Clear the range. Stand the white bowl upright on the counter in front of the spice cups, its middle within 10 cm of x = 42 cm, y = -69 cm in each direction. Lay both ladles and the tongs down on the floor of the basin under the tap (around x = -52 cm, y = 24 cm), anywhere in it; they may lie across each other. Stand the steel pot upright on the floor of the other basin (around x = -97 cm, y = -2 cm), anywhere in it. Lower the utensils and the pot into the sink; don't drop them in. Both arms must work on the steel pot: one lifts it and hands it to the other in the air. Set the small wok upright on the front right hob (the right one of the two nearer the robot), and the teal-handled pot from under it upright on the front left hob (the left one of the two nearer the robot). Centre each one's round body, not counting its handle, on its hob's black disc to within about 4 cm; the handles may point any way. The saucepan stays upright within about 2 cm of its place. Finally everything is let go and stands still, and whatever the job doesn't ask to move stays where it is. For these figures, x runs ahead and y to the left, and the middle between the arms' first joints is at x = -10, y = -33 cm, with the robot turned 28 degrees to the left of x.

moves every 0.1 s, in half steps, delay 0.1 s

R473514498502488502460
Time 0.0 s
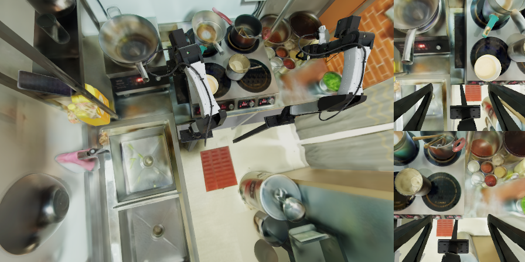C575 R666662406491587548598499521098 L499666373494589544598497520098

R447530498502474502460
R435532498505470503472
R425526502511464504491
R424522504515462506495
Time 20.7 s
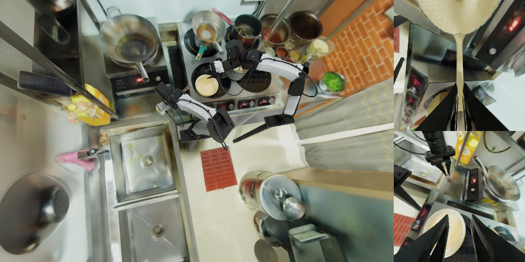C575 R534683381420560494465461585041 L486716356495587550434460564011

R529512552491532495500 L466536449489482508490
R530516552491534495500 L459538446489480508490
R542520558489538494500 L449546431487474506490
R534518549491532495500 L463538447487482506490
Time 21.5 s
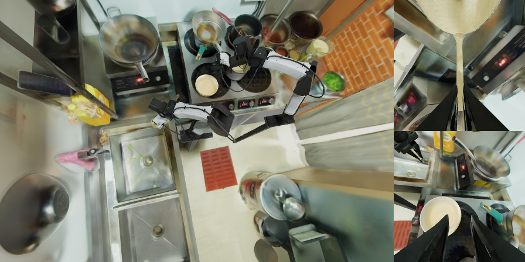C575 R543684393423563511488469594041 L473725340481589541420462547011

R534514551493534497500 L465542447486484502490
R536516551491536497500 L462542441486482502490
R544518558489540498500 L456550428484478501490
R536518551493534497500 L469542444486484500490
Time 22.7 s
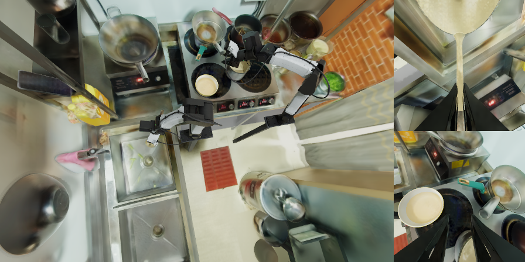C575 R559685411434566535527478594041 L456742315473594522407469521011

R538514549496534501500 L456528440484486501490
R542516548494536501500 L453530435484484501490
R547516555494540501500 L449540423483480497490
R540514546496534501500 L464532437485484496490
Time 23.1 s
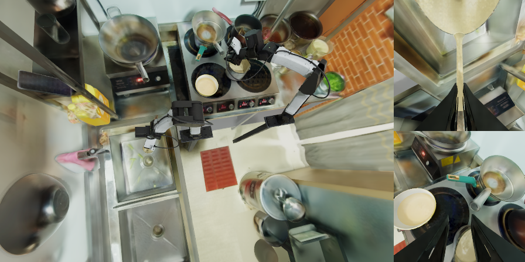C575 R564686417439567542542482589041 L448747305472595515405470512011

R542514546496534501500 L464532439485486496490
R544516548496536501500 L463534435485486496490
R551516555494540501500 L457544422483482495490
R544516546496534501500 L472536438485486494490
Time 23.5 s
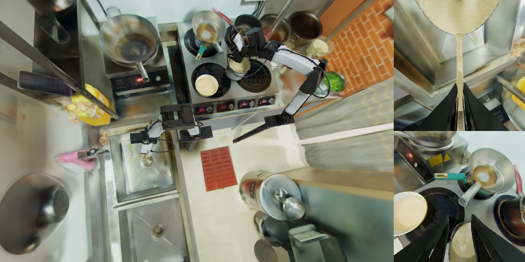C575 R569686423444567549554484583041 L441752297472596509404471505011

R544518546496534501500 L470534438485486494490
R546518547496536501500 L470538436485486492490
R553520554494540503500 L461546421484482490490
R544520546496534501500 L476538437487486492490
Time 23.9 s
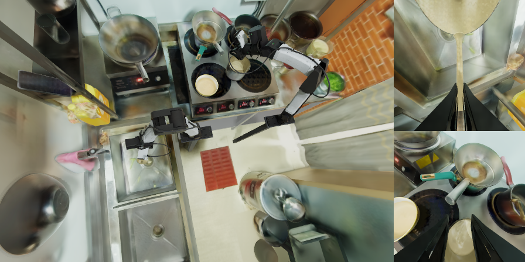C575 R573686428449567554563486576041 L436756290472596504404472501011

R544522548496536501500 L480538438486486490490
R544522548496536501500 L478542437486488488490
R551524555496540503500 L470552424486486486490
R542524550496534501500 L486544439488488486490
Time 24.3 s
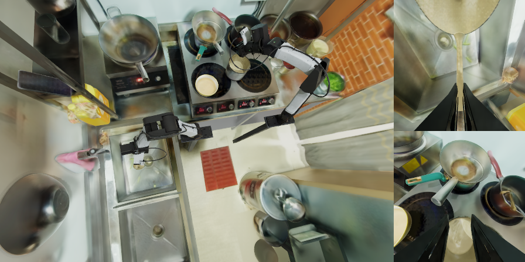C575 R579686434456567560574489567041 L428760281472596498404472496011

R542526550496536501500 L495544442489488483490
R541526552496538501500 L495546440489490481490
R548530559496542501500 L483556428489488481490
R541536552496534499500 L497548444489490483490
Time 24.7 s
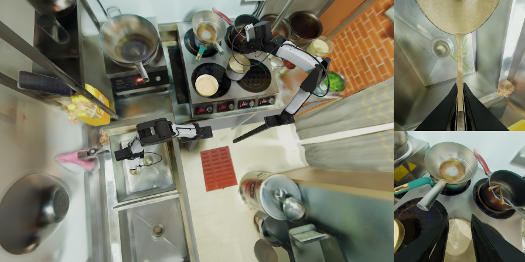C575 R585684440464565567584492554041 L420765271474596493404473491011

R545542552496536499500 L501548445489490481490
R545542554496538499500 L499550443489490480490
R550538561496542501500 L485558430489490480490
R540536550496534501500 L501548443491490481490
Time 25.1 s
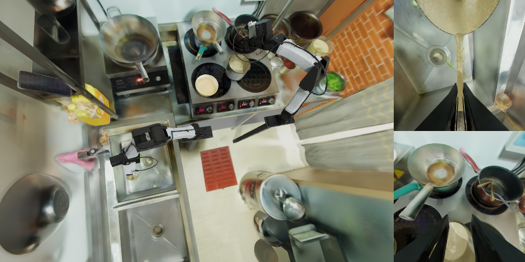C575 R590685445471565570590494543041 L415769264476596489404475488011

R544536550496536501500 L507550444491490479490
R544538548496536499500 L510552448490492477490
R545538552496536499500 L499556445490492477490
R546540547496534499500 L506552448491492479490
